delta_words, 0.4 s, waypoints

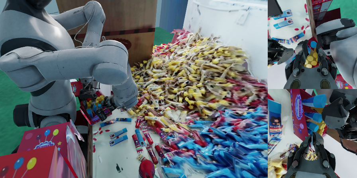R -187 623 660, -64 64 43, -53 -77 35, 3. L -272 605 619, 4 86 -51, -100 -1 -10, 24. Camera 735, 0 60 80, 100 0 0

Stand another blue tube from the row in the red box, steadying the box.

R right 0 tipaway 0 open 1 L up 6 open 1
